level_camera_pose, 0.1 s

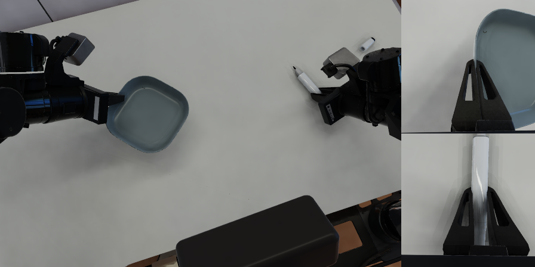R 251 637 298, -38 76 53, 81 0 58, 15. L -150 547 248, 59 71 40, 79 -40 -46, 3. Camera 650, 0 95 31, 100 0 0
R563659324462576553581500558015 L462637312559571540579460454003

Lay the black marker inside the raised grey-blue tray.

R563657324462576553581500558000 L463636312558571539579460454000
